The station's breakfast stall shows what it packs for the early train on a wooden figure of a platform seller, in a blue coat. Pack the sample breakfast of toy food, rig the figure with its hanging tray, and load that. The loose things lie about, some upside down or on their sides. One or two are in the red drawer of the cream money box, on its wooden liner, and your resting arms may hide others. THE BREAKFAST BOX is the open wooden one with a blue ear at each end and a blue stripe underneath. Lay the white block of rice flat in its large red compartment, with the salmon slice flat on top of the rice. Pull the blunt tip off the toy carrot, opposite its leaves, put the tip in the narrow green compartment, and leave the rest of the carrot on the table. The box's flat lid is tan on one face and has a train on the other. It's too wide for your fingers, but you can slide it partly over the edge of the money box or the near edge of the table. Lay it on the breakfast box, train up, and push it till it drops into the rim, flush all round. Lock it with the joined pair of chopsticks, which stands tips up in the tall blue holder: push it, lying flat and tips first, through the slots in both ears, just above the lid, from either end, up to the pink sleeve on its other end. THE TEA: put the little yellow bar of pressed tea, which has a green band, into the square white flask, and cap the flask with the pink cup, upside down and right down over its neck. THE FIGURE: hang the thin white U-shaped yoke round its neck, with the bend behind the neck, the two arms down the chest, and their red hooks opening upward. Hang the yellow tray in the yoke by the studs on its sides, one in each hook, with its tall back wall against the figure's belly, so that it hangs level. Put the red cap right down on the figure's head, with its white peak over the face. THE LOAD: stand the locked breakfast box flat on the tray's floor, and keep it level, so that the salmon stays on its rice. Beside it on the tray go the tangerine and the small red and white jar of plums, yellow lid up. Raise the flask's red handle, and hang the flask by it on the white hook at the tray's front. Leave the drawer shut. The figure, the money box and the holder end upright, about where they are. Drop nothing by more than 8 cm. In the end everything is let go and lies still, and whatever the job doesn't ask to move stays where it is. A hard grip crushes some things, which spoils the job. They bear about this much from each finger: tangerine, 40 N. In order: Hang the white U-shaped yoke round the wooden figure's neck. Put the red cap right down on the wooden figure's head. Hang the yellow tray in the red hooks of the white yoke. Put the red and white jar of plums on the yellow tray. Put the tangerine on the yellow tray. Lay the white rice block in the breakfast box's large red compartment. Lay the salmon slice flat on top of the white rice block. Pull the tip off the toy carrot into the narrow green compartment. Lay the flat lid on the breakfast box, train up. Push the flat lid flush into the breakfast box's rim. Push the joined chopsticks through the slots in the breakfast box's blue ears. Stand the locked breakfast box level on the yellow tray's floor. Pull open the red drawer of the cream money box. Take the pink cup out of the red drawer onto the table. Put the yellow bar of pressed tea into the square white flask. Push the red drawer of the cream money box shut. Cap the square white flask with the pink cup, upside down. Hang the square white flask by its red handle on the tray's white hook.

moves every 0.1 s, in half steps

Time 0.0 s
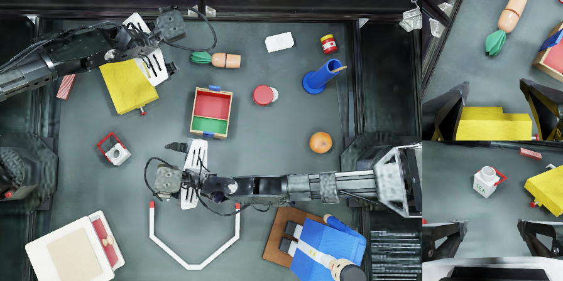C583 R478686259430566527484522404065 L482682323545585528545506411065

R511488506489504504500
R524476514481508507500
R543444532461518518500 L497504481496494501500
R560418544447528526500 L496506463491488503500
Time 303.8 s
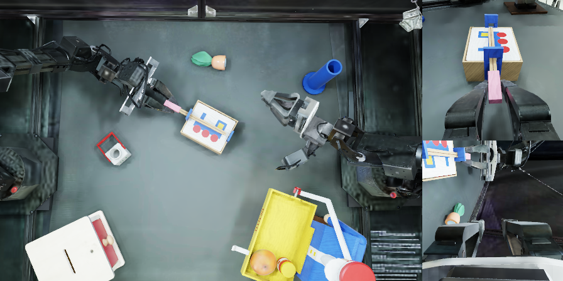C583 R533664294416525549522597488022 L485696293585529455455494411014

R504508499 L505498497
R502506498 L507498495
R504508501 L512498490
R502506500 L516498488
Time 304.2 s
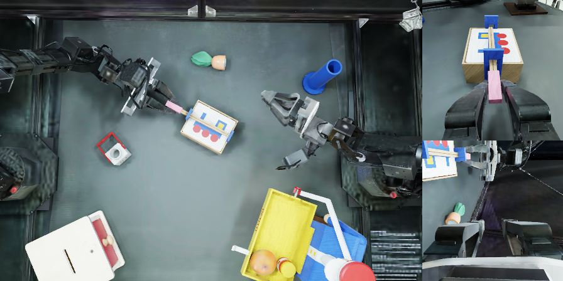C583 R533664294416525549522597488022 L486696293585528455455494411014

R502506498 L516496488
R502506498 L512498490
R502506500 L507498495
R502506498 L505498497
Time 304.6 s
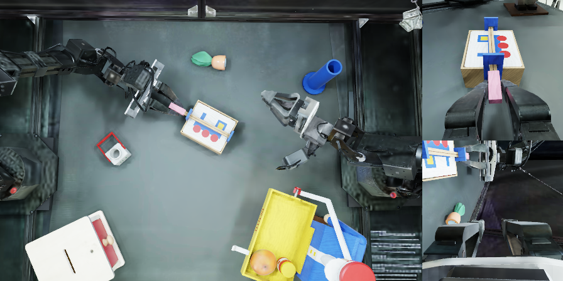C583 R533664294416525549522597488022 L488696291585529455455495411014

R502506498 L503498496500500500514
R502506500 L501498496500500500508
R502506500 L501498496500500500505
R502506498 L501496496
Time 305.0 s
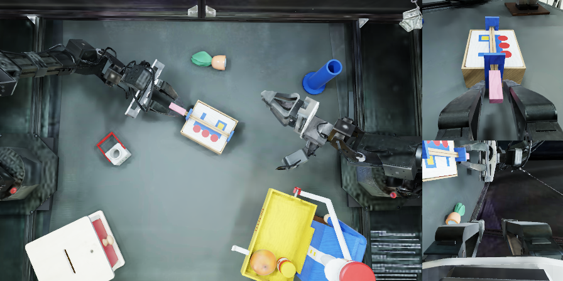C583 R533664294416525549522597488022 L488696292585529456455495411023

R502504498 L499498496
R504506501 L499496494
R502506500 L499496494498502500484
R502506498 L499498494498502500484
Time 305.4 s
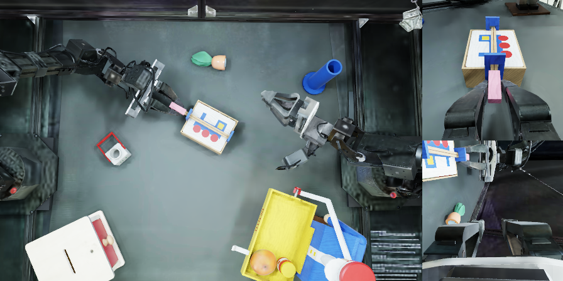C583 R533664294416525549522597488022 L488696292585529456456495411015

R502506498 L499496494500502500493
R502506498 L499496494500502500493
R502506500 L499498494498502500493
R502506498 L501496494
R502506498 L504498490
R502504500 L510496489
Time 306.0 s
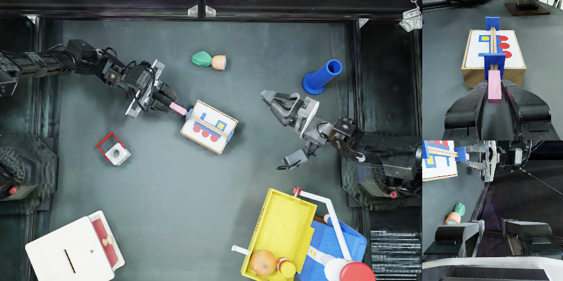C583 R533664294416525549522597488022 L489696291585529456455495411015

R502506498 L514496488
R502506498 L512498490
R502506500 L510498491
R502504498 L507498493
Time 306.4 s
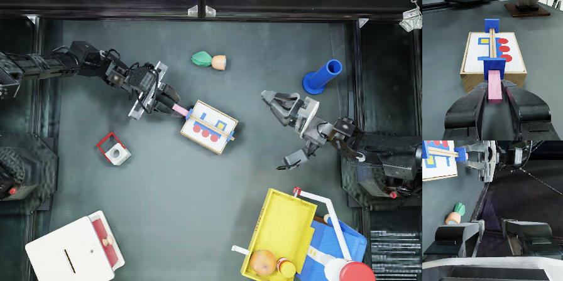C583 R533664294416525549522597488022 L490696290585529456455495411014

R502506498 L505498493
R502506500 L503498494
R502504500 L503498494
R502506500 L501498494
R502504498 L501498496
R502506498 L501498496
R502506500 L501498496
R502506498 L501498494
R502506498 L503498494
R502504500 L501498496
R502506500 L501498496
R502506498 L501498496
R502506498 L501498496
R502506498 L501498496
R502506498 L501498496
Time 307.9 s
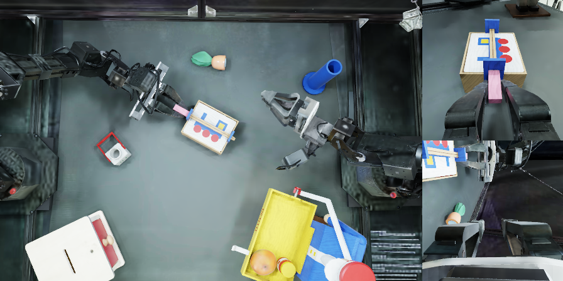C583 R533664294416525549522597488022 L491696290585529456455494411014

R502506498 L501498496
R502504500 L501500496
R502506500
R502506500
R502506500
R502506498
R502504498
R502504500
R502506498
R502506498
R511498510500504498500 L500498500502500500504
R518488523500508498500
R542468554500520498500 L500500500500500500514
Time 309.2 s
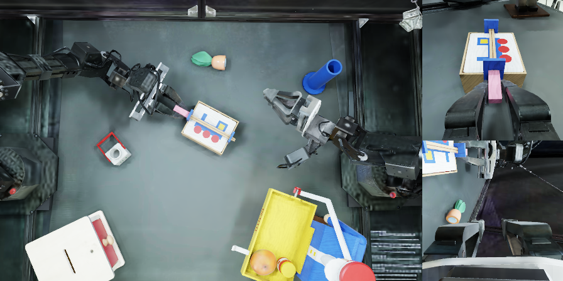C583 R535663296418526551524596488022 L491696290585529455455494411016

R560446579500530500500 L500500500500500500505
R575428600498540502500 L500500502500500500513
R580420606497542504500 L499498504502498500508
R578422604497542506500 L499498504500498500510
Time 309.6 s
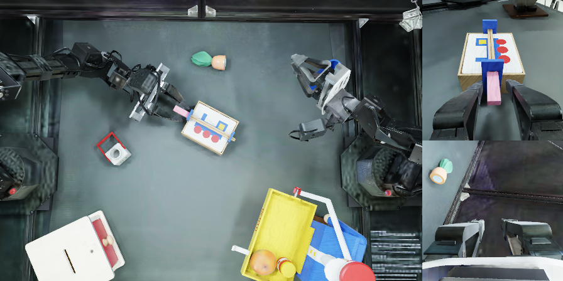C583 R548652313432527569522596484022 L491696289584529455454494411030

R573428599497540506500 L499500506500498500505
R553444572497528506500 L490496511
R533460548497520506500 L481492515
R514476525497510504500 L459480528504494503500
